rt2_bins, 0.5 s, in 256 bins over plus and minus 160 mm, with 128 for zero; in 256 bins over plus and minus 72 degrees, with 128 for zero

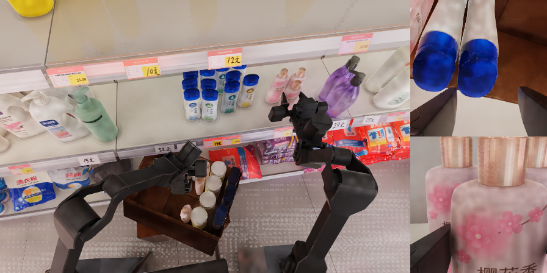R 537 -394 112, 100 6 -3, 6 -100 -1, 51. L 366 0 -66, 44 -8 -90, 10 99 -5, 37. Camera 56 -58 781, 45 -3 -89, -6 -100 1

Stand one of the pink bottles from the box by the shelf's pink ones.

0 128 128 127 128 128 128 63 128 128 121 128 129 130 146
